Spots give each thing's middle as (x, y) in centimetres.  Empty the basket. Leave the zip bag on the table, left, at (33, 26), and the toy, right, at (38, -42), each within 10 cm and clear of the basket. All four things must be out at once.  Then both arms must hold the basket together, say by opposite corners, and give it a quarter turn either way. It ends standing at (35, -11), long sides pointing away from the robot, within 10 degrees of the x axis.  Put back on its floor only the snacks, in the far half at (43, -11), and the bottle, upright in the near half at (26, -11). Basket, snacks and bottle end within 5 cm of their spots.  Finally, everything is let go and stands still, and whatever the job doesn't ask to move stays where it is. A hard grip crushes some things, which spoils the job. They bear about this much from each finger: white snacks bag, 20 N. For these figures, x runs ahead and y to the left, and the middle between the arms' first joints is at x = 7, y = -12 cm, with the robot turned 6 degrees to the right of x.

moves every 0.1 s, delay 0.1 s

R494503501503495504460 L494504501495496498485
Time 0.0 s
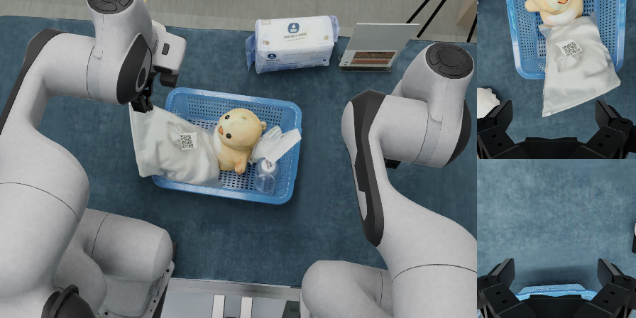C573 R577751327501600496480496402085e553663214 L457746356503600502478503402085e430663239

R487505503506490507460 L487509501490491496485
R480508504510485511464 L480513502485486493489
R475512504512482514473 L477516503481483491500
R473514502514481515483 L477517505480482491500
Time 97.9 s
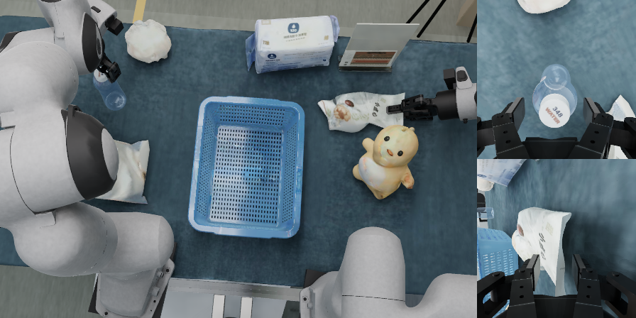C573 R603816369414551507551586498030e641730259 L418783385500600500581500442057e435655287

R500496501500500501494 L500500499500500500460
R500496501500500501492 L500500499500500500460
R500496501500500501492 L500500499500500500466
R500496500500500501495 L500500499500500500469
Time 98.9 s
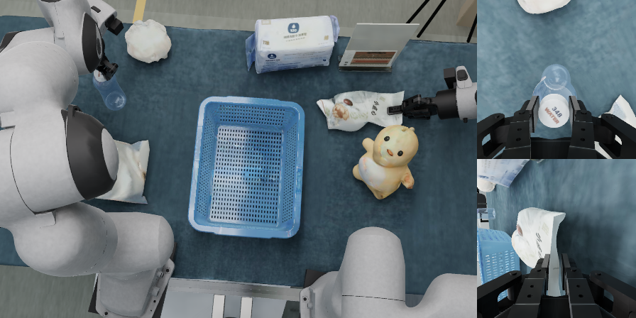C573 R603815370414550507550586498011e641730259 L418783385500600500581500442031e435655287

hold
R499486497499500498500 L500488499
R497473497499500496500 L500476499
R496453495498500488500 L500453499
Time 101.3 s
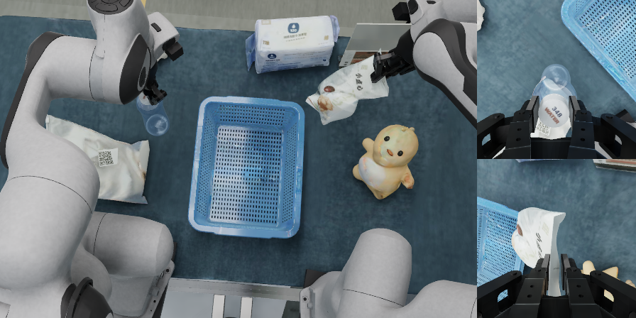C573 R578757367465594495592535517011e617678253 L454750354500600498564498423031e434663239

R483498500501486494500 L528493473
R482498501501485494500 L528493472503502501490
R480499501501484494500 L530493471503503501490
R476499502501482495500 L534494467502503500490
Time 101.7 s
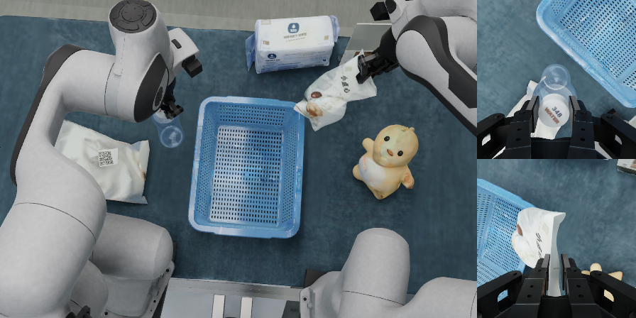C573 R569755366467594491589534530011e616678256 L463750346500600498560498420031e432666233

R483499503501486495500 L527494473
R481499503501486495500 L527494472502502500490
R480500503501484495500 L528494471503503500490
R476500503501482495500 L533494468502503501490
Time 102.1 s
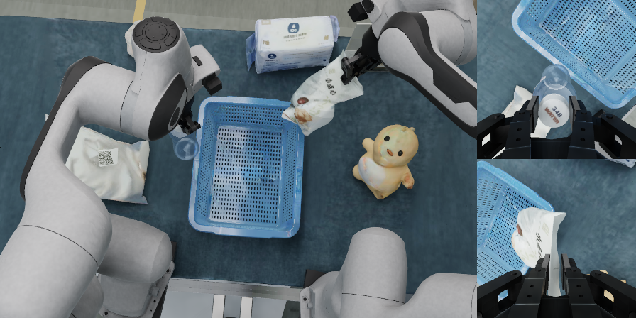C573 R560754365469594487584534543011e615677260 L472750338501600498556498417031e429669229

R482501504501486495500 L527494474502502501490
R481501505501486495500 L527493473502502501490
R480501505501484495500 L529494472502502500490
R477502506501482495500 L533494468502503500490
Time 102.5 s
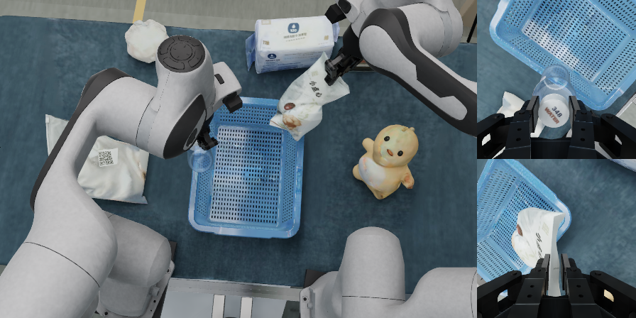C573 R551753364471594483577534554011e614677265 L481750331500600498551498414031e426671226

R483503506501486495500 L526494474502502500490
R482503507501486495500 L527496473502502500490
R481503507502484495500 L528497472502503500490
R477503507502482495500 L533498468502504500490
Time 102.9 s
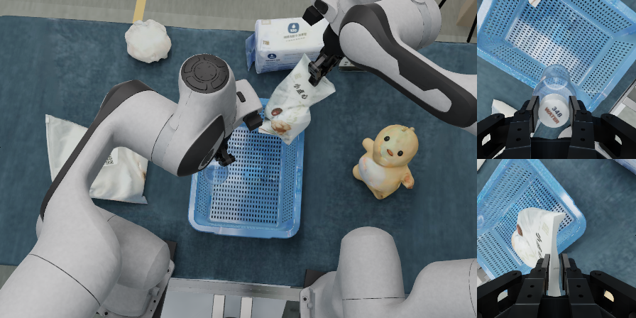C573 R543752364474594479568534565011e612677271 L490750323500600498546498411031e422673225

R484503508502486495500 L525497475502502500490
R479503508502484494500 L523503479502502500490
R474503508502481494500 L521508483502501500490
R477503508502483494500 L519509486
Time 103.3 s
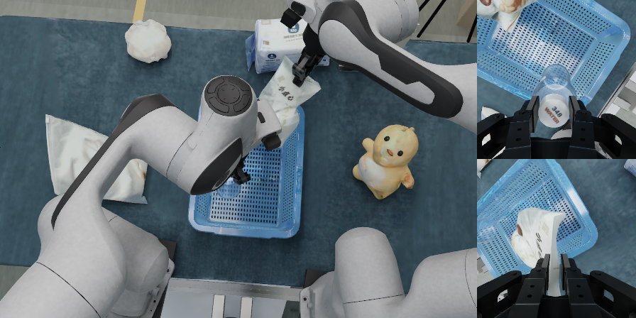C573 R533752364477594475557534575011e609678277 L497751315499600498541498409031e420673225

R471503509503481495500 L517516490
R469504509503479495500 L514522493
R475504510503482495500 L511520496502498499490
R474512511504481498500 L509525497
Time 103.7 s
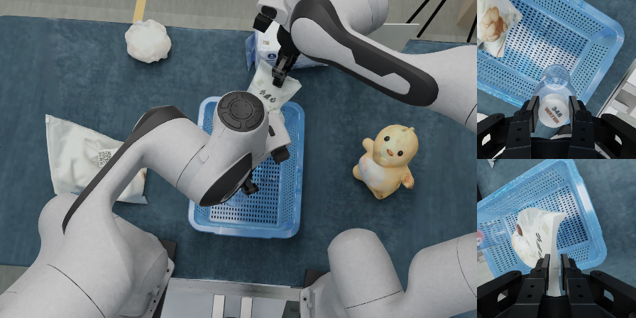C573 R522752363481594472542533584011e604678285 L501757311499600498540499408031e421673226

R473519512506479501500 L507527499502498499490e505496504
R483518512505483501500 L507521500502498499490e504497502
R486528514506482504500 L505523500502498499490
R487537517506481507500 L505525502503499499490
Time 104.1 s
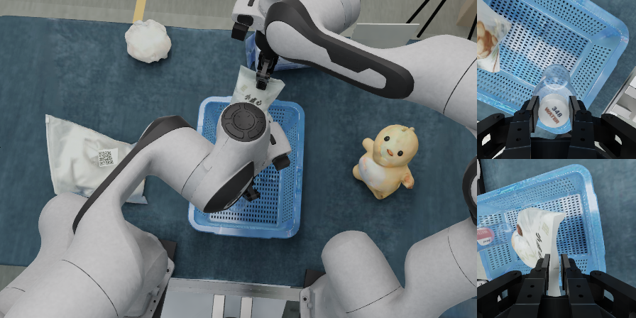C573 R514754363485594471527532591011e600679291 L502764310499600498540499408031e422671227

R491534516505484507500 L505520503503499499490
R493541514505489509500 L504518502
R494545513505492510500 L505516502
R496547512505494510500 L506514502
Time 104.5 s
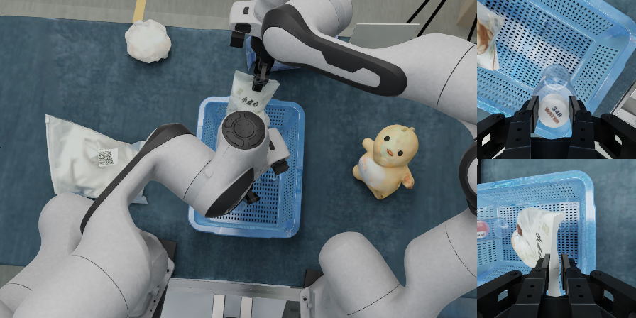C573 R512764366483594471510531595011e601684296 L502772310498600499541500409031e424670229

R496548510504496509500 L506513502
R495545509504497509500 L506511501
R494540509505498508500e515527510 L506509501
R494529507505498506500e511520508 L506506501
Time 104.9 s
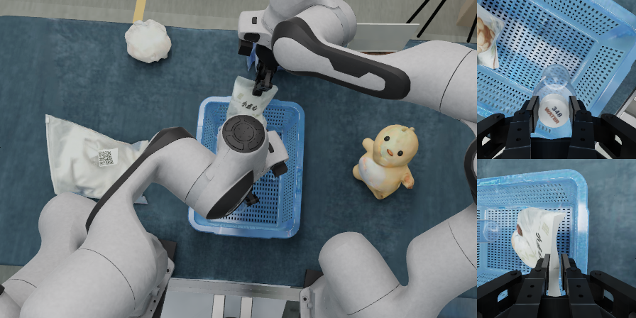C573 R512774368477593471506531595011e605690298 L502775311498600499541500409031e426668231

R494524506504499505500 L506506501e506499500
R495521506504499504500 L506507501e506499499
R496520507505499503500 L505507502
R497518506505498502500 L504505504
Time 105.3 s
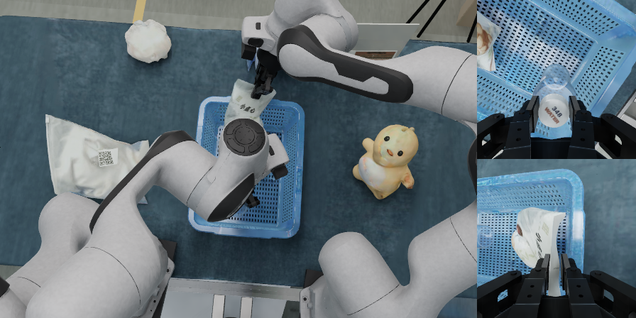C573 R512781369471592472504531595011e609696300 L502778310499600499541499409031e427667232

R497517506505498502500 L504504505
R497516506504498501500 L504504505
R497517506504499500500 L504504505
R497517507504499500500 L504505505
